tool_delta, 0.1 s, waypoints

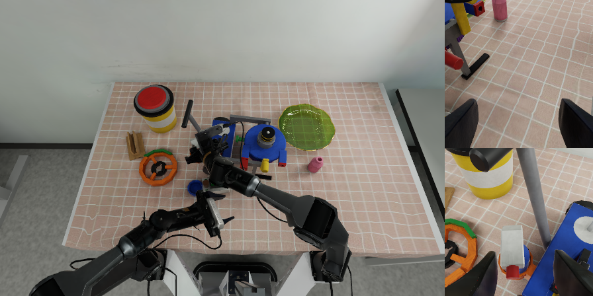R -88 739 403, -32 63 70, 91 1 41, 46. L -7 776 192, 80 51 31, 36 0 -93, 67. Camera 947, -2 88 47, 100 2 0

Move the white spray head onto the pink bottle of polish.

R488489512502501498499 L500499500500500500501
